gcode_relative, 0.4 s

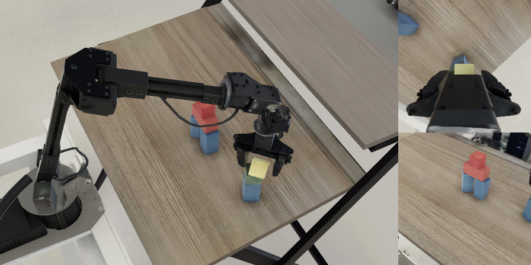R 348 -136 104, -1 0 -100, 69 -72 -1, 50. Camera -14 -598 870, 30 57 -76, 89 -45 1

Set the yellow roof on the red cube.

G91 G1 X-0.8 Y1.3 Z0.5 A0.0 B0.0 C0.0 S46.7
